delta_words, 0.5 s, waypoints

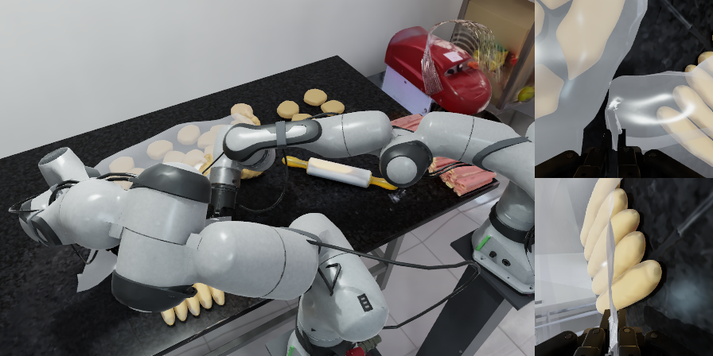R -140 1006 708, -11 53 -84, 8 85 52, 10. L -378 999 680, 26 96 -11, 88 -28 -38, 9. Camera 1057, 0 72 70, 100 0 0

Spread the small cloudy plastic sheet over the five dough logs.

R left 3 up 5 away 5 tipaway 0 close 10 L left 2 up 1 away 1 tipleft 1 close 9
